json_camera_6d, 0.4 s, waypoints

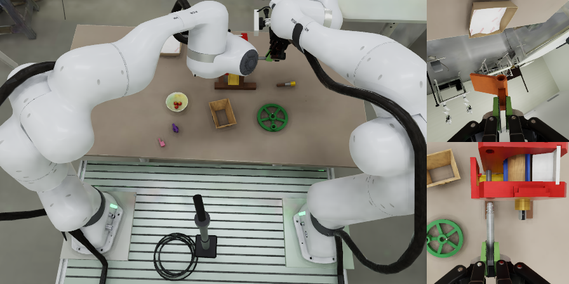R 194 -294 1087, -27 37 89, 1 -92 38, 10. L -80 -380 1042, -50 -52 69, -86 23 -45, 12. Camera 1076, 1 -38 -92
{"right": {"position": [0.194, -0.294, 1.087], "rotation": [-0.964, -0.109, -0.243, 0.007, -0.923, 0.384], "gripper": 0.010}, "left": {"position": [-0.080, -0.380, 1.042], "rotation": [-0.074, 0.823, 0.563, -0.860, 0.233, -0.454], "gripper": 0.012}}

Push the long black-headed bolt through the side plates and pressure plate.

{"right": {"position": [0.194, -0.294, 1.087], "rotation": [-0.964, -0.108, -0.244, 0.007, -0.923, 0.384], "gripper": 0.000}, "left": {"position": [-0.043, -0.362, 1.008], "rotation": [-0.486, 0.696, 0.529, -0.791, -0.093, -0.605], "gripper": 0.000}}
